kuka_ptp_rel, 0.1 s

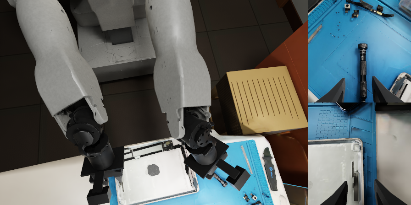R joints -23 3 16 64 -23 -46 -22, 744 -64 55, 61 3 -79, 0 -100 -4, 35. L joints 29 -8 3 -54 26 33 -47, 767 219 51, 49 36 -80, 59 -81 -1, 35. Torso joints -447. Base. Camera 710 57 591, -30 6 -95, 19 98 0

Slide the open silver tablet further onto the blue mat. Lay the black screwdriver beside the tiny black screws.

R: PTP_REL {A1 -0.13, A2 -0.06, A3 -0.24, A4 -0.08, A5 0.25, A6 0.09, A7 0.11}
R: GRIP(35.3)
L: PTP_REL {A1 0.00, A2 0.20, A3 -1.19, A4 0.00, A5 1.20, A6 -0.08, A7 -0.18}
L: GRIP(35.7)
